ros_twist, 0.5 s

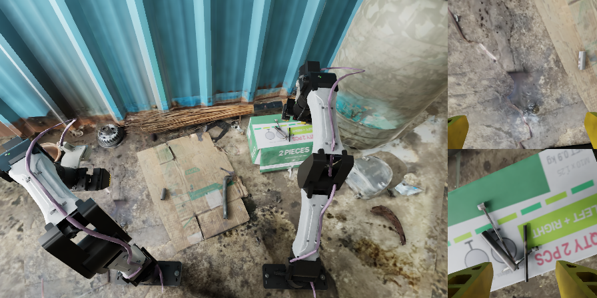R 489 -250 211, 30 -4 -95, -18 -98 -1, 51. L 217 407 201, 33 -14 -93, 2 -99 16, 93. Camera -92 15 855, 57 -1 -82, 2 -100 3

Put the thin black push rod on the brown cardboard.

right_twist: {linear: {x: 0.000, y: 0.000, z: 0.000}, angular: {x: 0.00, y: 0.00, z: 0.00}}
right_gripper: {position: 0.050}
left_twist: {linear: {x: -0.001, y: 0.001, z: -0.001}, angular: {x: -0.01, y: 0.00, z: -0.01}}
left_gripper: {position: 0.094}
